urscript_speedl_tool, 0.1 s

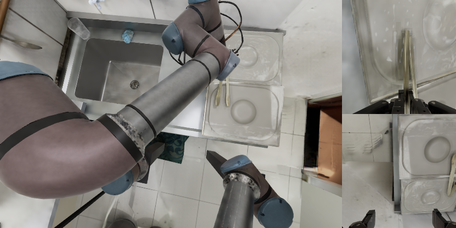R 430 334 76, 5 88 47, -99 -3 16, 88. L 171 588 241, 38 82 -42, 87 -47 -13, 9. Camera 752, -9 99 12, 100 9 0

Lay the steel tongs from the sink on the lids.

speedl(in_tool([0.000, 0.000, 0.000, 0.00, 0.00, 0.00]), a=5) # right
rq_move(0) # right
speedl(in_tool([0.000, 0.000, 0.000, 0.00, 0.00, 0.00]), a=5) # left
rq_move(127) # left
